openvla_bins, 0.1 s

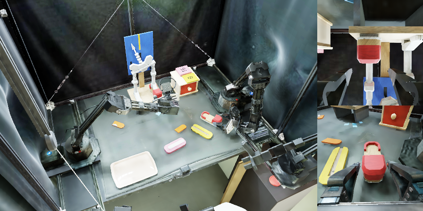R 347 84 1443, -74 -20 64, 62 -58 53, 61. L 10 -63 1428, -34 -41 85, -93 27 -24, 60. Camera 1153, 0 -68 -73

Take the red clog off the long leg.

129 125 124 128 128 128 254 128 127 128 128 128 128 249
